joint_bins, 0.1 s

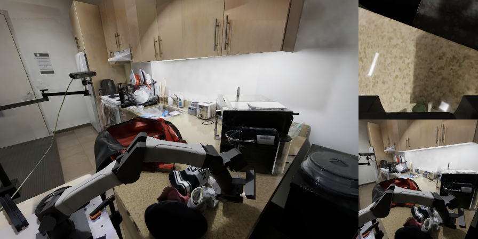R joints -33 153 137 -46 -4 38, 512 -292 176, 42 -20 -88, -87 -38 -33, 39. Camera 83 -510 689, 63 70 -35, 73 -68 -4

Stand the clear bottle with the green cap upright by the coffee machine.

128 128 126 130 128 128 129
